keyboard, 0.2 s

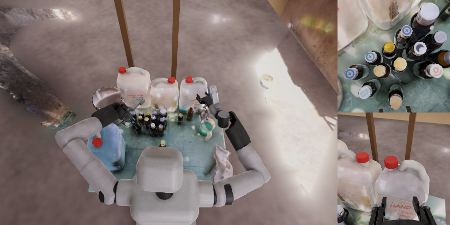R 217 974 770, -31 35 89, 94 0 33, 49. L -221 1168 665, 15 97 20, 80 0 -60, 43. Camera 1310, 1 84 55, 100 -1 0

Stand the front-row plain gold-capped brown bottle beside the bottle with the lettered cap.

L> d4 f3 w4
